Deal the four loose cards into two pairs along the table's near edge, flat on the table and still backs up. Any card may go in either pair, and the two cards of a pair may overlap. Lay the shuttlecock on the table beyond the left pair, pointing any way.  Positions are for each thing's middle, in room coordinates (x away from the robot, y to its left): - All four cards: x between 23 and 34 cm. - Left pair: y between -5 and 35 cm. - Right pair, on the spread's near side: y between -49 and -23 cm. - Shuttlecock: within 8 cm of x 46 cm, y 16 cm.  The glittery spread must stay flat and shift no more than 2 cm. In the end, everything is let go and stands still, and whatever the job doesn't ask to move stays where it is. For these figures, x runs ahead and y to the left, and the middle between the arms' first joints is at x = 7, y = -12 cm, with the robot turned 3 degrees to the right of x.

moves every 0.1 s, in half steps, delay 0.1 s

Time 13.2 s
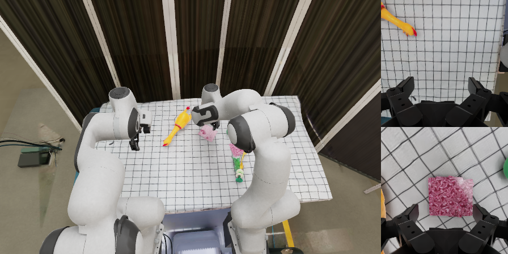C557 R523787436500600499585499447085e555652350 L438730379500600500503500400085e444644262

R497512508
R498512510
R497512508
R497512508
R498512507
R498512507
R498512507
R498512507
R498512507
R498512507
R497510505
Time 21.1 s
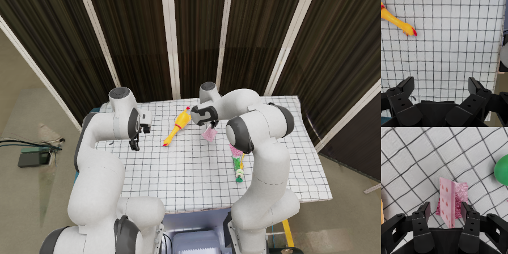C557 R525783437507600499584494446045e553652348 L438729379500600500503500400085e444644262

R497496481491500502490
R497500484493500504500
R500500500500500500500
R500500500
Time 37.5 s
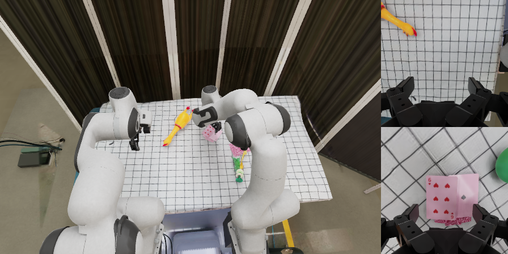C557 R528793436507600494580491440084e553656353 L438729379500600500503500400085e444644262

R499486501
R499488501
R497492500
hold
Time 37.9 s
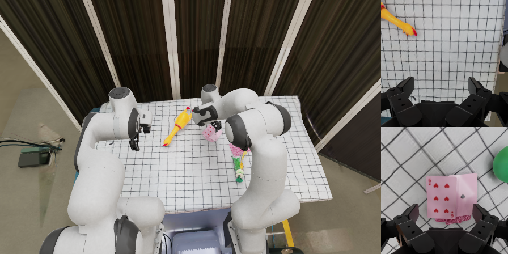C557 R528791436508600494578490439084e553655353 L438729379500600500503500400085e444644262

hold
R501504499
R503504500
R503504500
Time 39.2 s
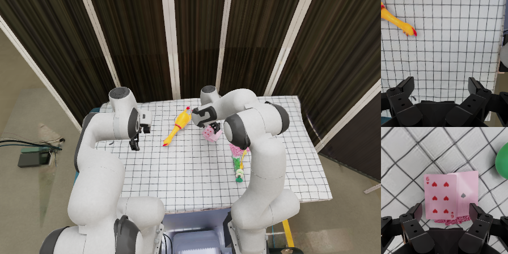C557 R528794435508599491578488438074e553657354 L438729379500600500503500400085e444644262

R499536520
R499538520
R500534518
R500528518
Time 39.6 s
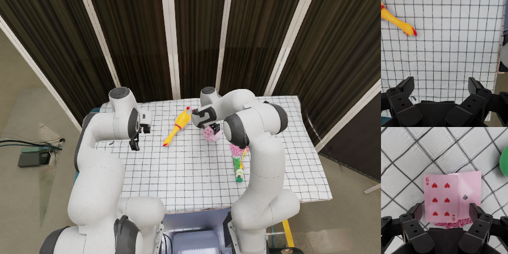C557 R528797435508599491577488438074e552658356 L438729379500600500503500400085e444644262

R500522518
R500518518
R500516518
R501516516
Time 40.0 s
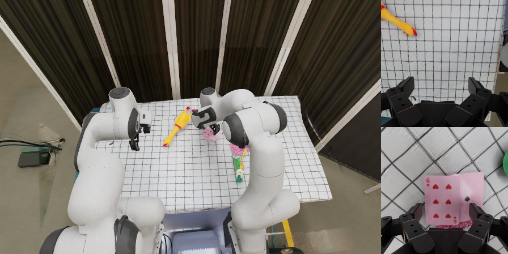C557 R527798435508599491578488438074e552659357 L438729379500600500503500400085e444644262

R502512511
R501508507
R498502504
R500500503
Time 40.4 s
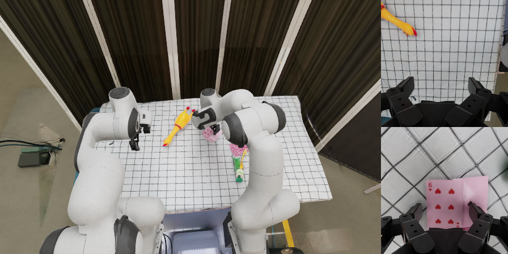C557 R528800437508599493578489438074e552660358 L438729379500600500503500400085e444644262

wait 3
R500500500500500500494
R500498500500500500494
R500498500500500500490
R500498500500500500493
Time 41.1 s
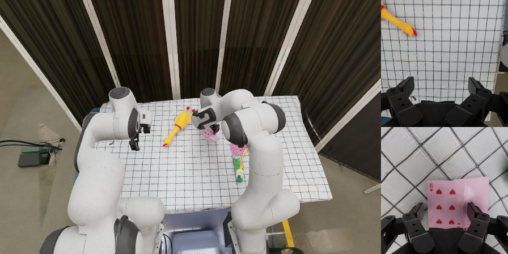C557 R527800437508599493578489438067e552660358 L438729379500600500503500400085e444644262

R501498499500500500489
R504500496500500500493
R503500495
R506502492
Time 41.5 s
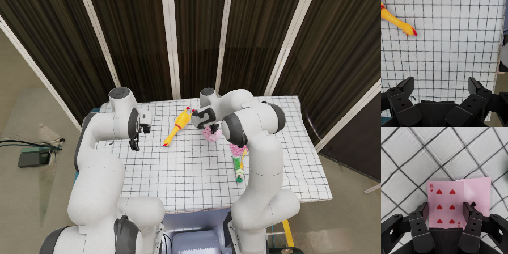C557 R527800438508599494578490438055e552660358 L438729379500600500503500400085e444644262

R506502492
R506502492
R506502492
R506502492
R506502492
R506502492
R506502492
R505502493
R505502493497500500494
R505502493497500500494
R506502492497502500490
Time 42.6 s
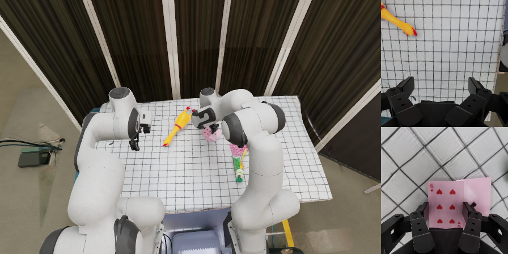C557 R527799438508599494578490438052e552660358 L438729379500600500503500400085e444644262

R505502490497500500491
R503496492500500503483
R503488492502500506483
R509484486506496510483
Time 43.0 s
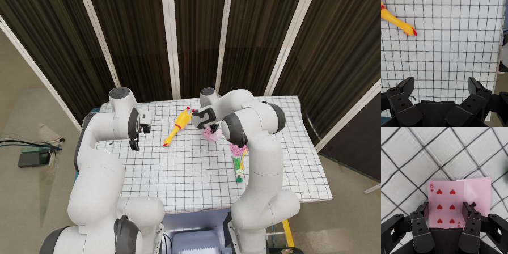C557 R527799438508600494578490438052e552660358 L438729379500600500503500400085e444644262

R517480480509494516490
R527480470509492516490
R530480465506490516490
R528480465503488513490
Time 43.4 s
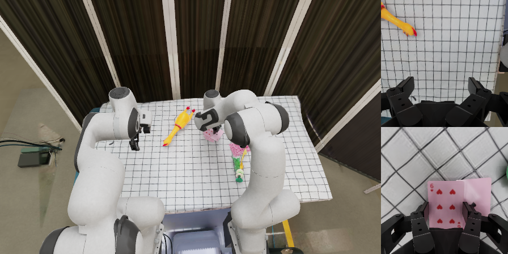C557 R529799438505600499579495439052e553658357 L438729379500600500503500400085e444644262

R519482467502488511490
R512482471502490509490
R507484475501490507490
R505484479501490507490
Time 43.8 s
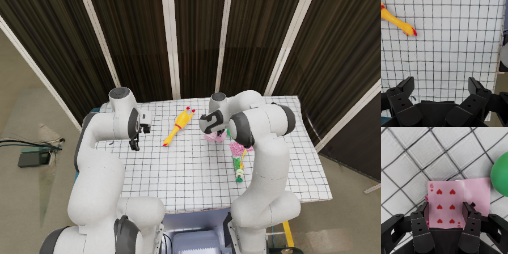C557 R535799434502600501581499441052e557656354 L438729379500600500503500400085e444644262

R501484483501492507490
R502488487501494507490
R502492487500494506490
R499492490500494506490
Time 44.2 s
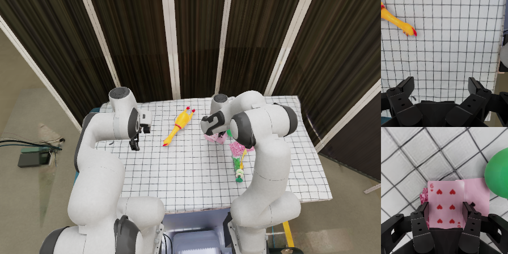C557 R536799432501600501582500443052e558655353 L438729379500600500503500400085e444644262

R496492490500496506490
R495492491500496506490
R495492491500496506490
R495492491500496506490
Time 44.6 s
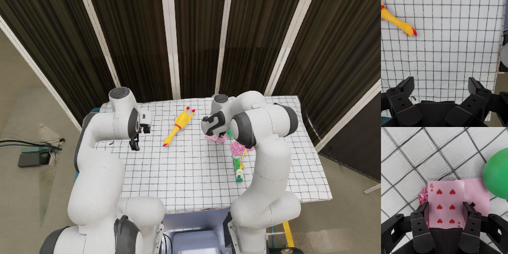C557 R537799432501600501582500443052e558654353 L438729379500600500503500400085e444644262

R495492491500496506490
R495492491500496506490
R495492491500496506490
R495492491500496506490
R495492491498496504490
R495492491497496505490
R495492491497496505490
R495492491497496505490
R495492491498496504490
R495492491498496504490
R495492491498496504490
R495492494
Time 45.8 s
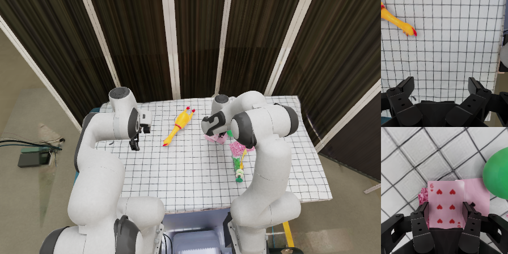C557 R537799432500600502582501443052e558654353 L438729379500600500503500400085e444644262

R495492494
R495492494
R495492494
R495492494
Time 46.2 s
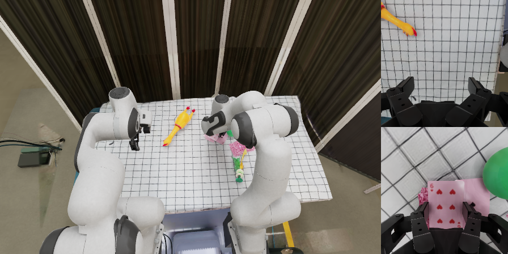C557 R537799432500600501583501444052e559654353 L438729379500600500503500400085e444644262

R495492494
R497492497
R499492499
R501494501
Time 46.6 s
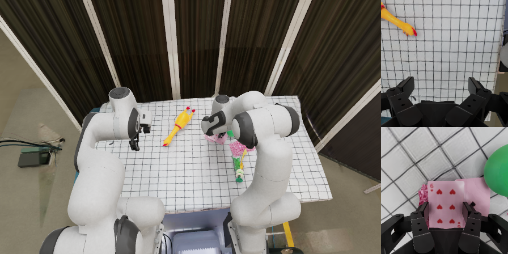C557 R536799431498600501583502445052e559654353 L438729379500600500503500400085e444644262

R501494501
R503494503
R503494503
R501482504
R501472504
R500462506
R498456504
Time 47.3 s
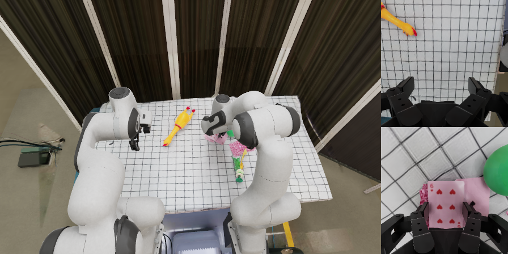C557 R536798431498600501583502445052e559653352 L438729379500600500503500400085e444644262

R493462519
R488470535
R486486547
R486500553
